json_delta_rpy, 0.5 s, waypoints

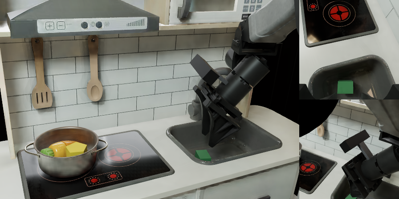R 425 -75 21, 21 57 -79, 96 -26 7, 46. Camera -120 342 384, 83 -40 -38, -42 -91 4

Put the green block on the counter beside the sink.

{"arm": {"position": {"x": -1.2, "y": 16.2, "z": -36.7}, "rotation": {"roll": 1.6, "pitch": 4.4, "yaw": 1.6}}}
